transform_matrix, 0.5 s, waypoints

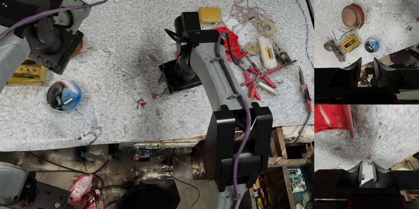R 378 -20 46, 8 4 -100, -79 -60 -9, 31. L 285 243 177, 36 2 -93, -19 -98 -9, 40. Camera -2 -3 843, 37 -1 -93, 28 -95 13
right matrix: 0.605 -0.793 0.078 0.378 -0.796 -0.603 0.043 -0.020 0.013 -0.087 -0.996 0.046; gripper: 0.031
left matrix: 0.915 -0.193 0.355 0.285 -0.213 -0.977 0.018 0.243 0.344 -0.092 -0.935 0.177; gripper: 0.040

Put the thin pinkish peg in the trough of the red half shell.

right matrix: 0.607 -0.793 0.049 0.373 -0.795 -0.607 0.016 -0.022 0.017 -0.049 -0.999 0.037
left matrix: 0.914 -0.193 0.356 0.285 -0.213 -0.977 0.017 0.243 0.344 -0.091 -0.934 0.177
